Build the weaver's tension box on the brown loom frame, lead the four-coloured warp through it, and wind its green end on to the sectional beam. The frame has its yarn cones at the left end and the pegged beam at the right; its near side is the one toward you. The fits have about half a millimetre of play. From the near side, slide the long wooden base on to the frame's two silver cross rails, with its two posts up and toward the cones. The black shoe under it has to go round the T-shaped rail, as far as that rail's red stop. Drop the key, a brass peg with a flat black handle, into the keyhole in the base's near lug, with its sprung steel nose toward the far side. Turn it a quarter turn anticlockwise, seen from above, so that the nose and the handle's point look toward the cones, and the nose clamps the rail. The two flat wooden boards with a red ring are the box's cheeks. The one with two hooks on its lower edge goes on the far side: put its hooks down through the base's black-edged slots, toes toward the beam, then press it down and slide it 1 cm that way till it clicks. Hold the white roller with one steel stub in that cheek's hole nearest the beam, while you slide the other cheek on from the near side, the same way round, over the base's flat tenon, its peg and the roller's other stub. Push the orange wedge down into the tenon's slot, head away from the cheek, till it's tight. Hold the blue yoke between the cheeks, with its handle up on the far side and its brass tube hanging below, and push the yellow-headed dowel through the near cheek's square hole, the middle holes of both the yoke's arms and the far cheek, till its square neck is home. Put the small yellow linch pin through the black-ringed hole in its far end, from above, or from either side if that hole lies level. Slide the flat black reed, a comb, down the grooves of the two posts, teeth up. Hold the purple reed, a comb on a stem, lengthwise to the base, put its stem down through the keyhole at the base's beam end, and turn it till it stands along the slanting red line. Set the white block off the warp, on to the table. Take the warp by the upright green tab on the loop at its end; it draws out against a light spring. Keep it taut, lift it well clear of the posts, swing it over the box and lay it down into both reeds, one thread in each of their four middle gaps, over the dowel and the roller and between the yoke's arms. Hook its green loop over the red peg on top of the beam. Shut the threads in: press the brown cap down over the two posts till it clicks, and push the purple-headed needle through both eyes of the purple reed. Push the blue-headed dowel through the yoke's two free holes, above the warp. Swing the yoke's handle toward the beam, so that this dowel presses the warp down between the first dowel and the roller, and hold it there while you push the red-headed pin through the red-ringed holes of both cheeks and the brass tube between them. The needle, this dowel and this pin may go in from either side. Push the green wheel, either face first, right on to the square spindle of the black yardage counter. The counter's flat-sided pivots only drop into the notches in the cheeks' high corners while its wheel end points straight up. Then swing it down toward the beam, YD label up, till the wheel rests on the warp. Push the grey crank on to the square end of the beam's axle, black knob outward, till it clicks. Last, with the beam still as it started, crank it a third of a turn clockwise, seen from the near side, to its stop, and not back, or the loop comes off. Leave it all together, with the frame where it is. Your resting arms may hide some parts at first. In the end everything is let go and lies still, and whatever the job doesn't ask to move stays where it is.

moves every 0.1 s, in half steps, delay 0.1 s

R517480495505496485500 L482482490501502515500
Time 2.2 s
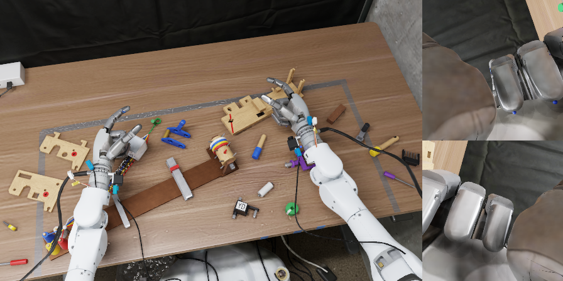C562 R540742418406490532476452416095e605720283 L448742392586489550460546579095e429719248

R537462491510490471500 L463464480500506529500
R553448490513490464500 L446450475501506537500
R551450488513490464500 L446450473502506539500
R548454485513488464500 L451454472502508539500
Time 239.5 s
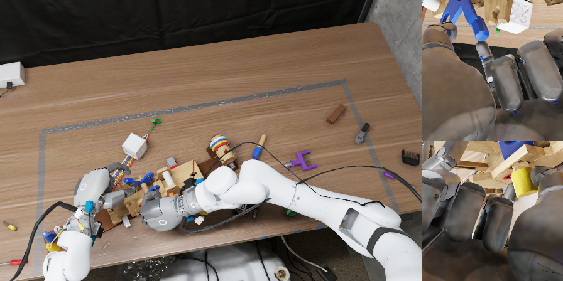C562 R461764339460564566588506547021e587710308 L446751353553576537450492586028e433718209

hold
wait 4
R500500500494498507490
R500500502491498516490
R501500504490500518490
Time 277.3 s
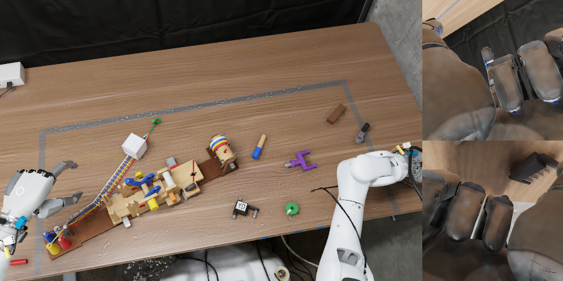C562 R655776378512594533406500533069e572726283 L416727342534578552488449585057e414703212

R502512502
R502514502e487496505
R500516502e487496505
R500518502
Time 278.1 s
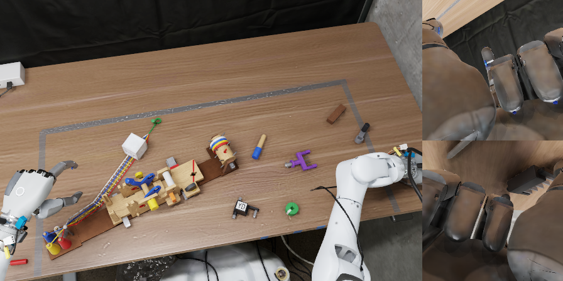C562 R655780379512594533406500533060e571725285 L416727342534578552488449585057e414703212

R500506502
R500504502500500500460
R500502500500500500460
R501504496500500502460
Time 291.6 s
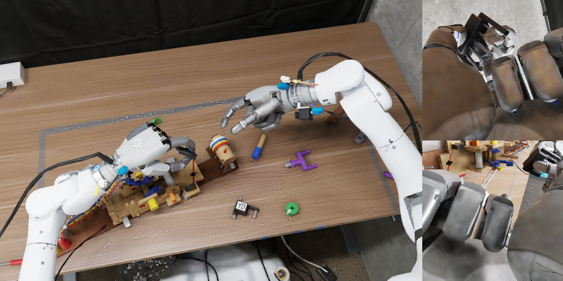C562 R514708367441536428528425440072e612694310 L485717354570566526536436567012e417707255

R484520491500476492506e489460534 L433522480511502527491
R487512493499484496500e501462525 L455508489507500516491
R482518498501486494500 L455508489505502513491e467460491
R469524494502480492500 L444518483508504520491e461450490
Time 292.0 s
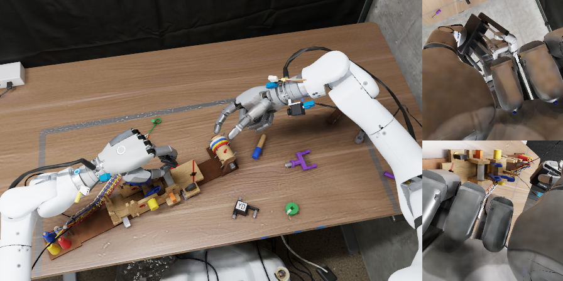C562 R511711366452538421532424444077e610689315 L475720350562573529546437563012e411701252

R456526485501476494500 L430526482509504528491
R469514490501484496500e480470527 L458512487505502517491
R461518490501484496500e474466529 L455508489505502515491
R451530492502482492500 L442516482508504522491e469448490
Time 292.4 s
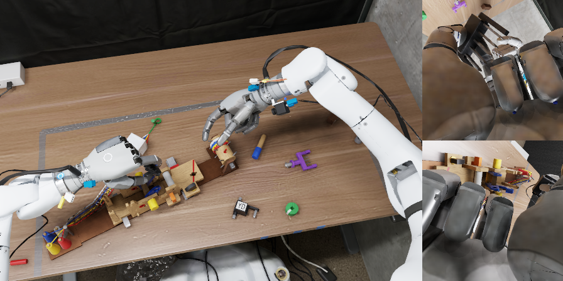C562 R504715363464540416537423448077e602686321 L465725347551580531556442559012e405693250

R436534485502478492500 L430520482507504526491e464434487
R458520487501486496500 L457514489505504517491
R457518489500494498500e470484516 L464516489503504517491
R445526491e469486514 L452520484504506521491
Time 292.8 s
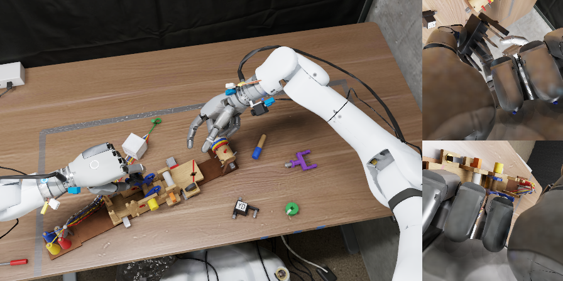C562 R493720361473541413540423451077e593683325 L454728344540585533565448555012e401685248

R434534485 L438522483505506526491
R458520487 L463510490505504515491e486466491
R458520487 L469512492503504515491e487468491
R445526491 L458524485502506523491
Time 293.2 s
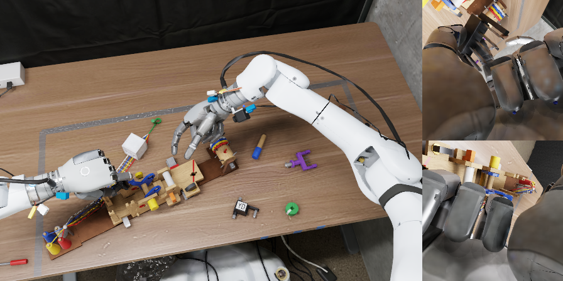C562 R483725360474542413540423451077e587683327 L445732341530589534574456551012e398680247

R430530482e447498508 L450528486503506527491
R456520487e466492507 L471512492503504517491
R459522490 L477516493503504515491
R445526491 L471526492504504521491
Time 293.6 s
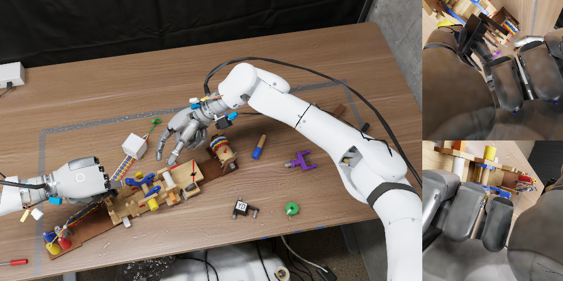C562 R473729358474542413539422451077e579683328 L438736339518592535581466548012e397676246

R430530482 L466530489501506527491
R456520487 L479520492500504518491
R457518491 L487520495501504516491
R450522494 L487528495500504520491
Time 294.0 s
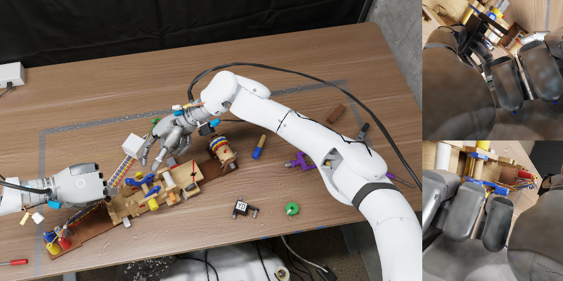C562 R463734356474542413539422451077e570684327 L433741338505593536586478545012e397674245

R446522485 L487530495500504522491
R459518490 L493522496499504516491
R469514494 L495524497498504510491
R473512494 L498524500
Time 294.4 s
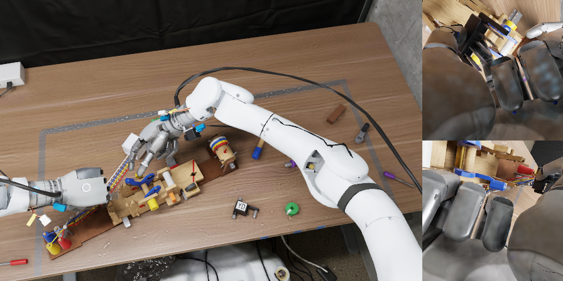C562 R454738354474542413540422451077e562684326 L430747337495594535590489543012e397674245

R475510495 L504522501
R480508496 L502518500502500502491
R484506497 L500518500
R484506497 L500516498
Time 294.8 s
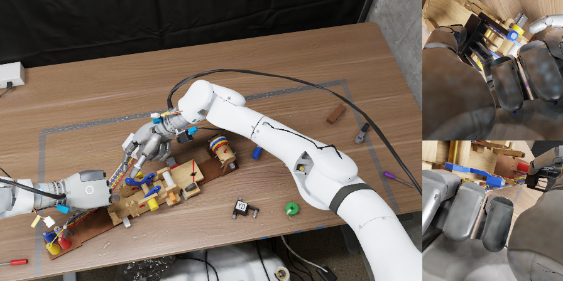C562 R450739353474541413540422451077e557683325 L431750337494593536590489543012e397676245

R484506497 L498516500
R485506495 L500516500
R489504496 L500514500
R495502497 L502508500
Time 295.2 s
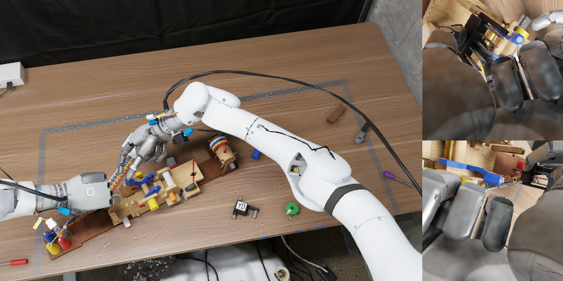C562 R447740352474541413540422451077e555683324 L431752337494593536590489543012e397676245

hold
hold
hold
L502508500
L502514498496500497491
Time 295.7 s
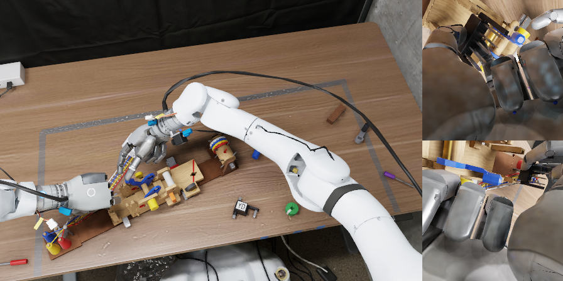C562 R447740352474542413540422451077e554683324 L431753337494593536590489543012e397677245

L502516498
L502508500
hold
hold
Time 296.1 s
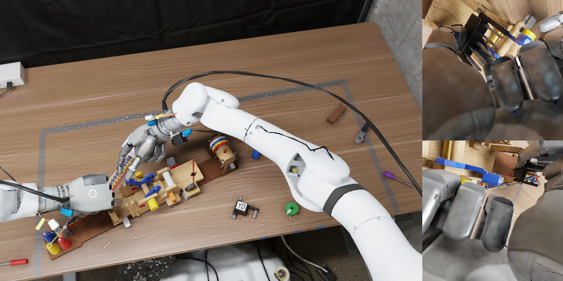C562 R447740352474542413540422451077e554683324 L431755337495594534590489543012e398678246

hold
hold
L500500502
L500502502
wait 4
L500500500
L500500498500500498491
hold
hold
